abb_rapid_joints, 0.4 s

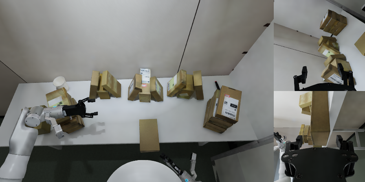R joints -50 20 0 -110 82 33 39, 233 -112 26, 69 73 1, 0 1 -100, 70. L joints -43 82 39 -92 -51 -51 -60, 401 240 359, 21 -97 -12, -47 0 -88, 70. Camera 105 -3 1030, 50 5 -87, 2 -100 -4
T_ROB_R: MoveAbsJ [-50.3,19.6,0.4,-109.7,82.2,33.2,38.8], vmax, fine, tool0;
T_ROB_R: g_MoveTo 69.8;
T_ROB_L: MoveAbsJ [-43.4,82.3,39.0,-91.7,-51.1,-51.3,-60.1], vmax, fine, tool0;
T_ROB_L: g_MoveTo 70.5;

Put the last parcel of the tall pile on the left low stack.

T_ROB_R: MoveAbsJ [-46.1,18.5,-1.3,-109.4,82.7,34.4,34.5], vmax, fine, tool0;
T_ROB_R: g_MoveTo 70.3;
T_ROB_L: g_MoveTo 70.8;
